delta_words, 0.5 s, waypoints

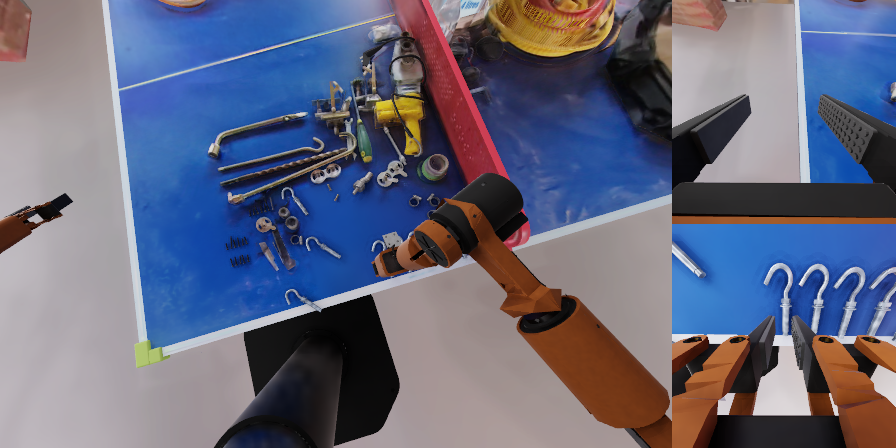R 87 602 45, -1 100 1, 96 0 29, 19. L -630 504 167, -20 71 68, 95 -2 30, 72. Base. Camera 651, -5 97 23, 100 5 0

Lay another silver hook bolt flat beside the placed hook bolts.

R left 17 down 1 away 2 tipnear 1 ccw 6 open 1 L up 1 away 1 tipaway 0 B500500500
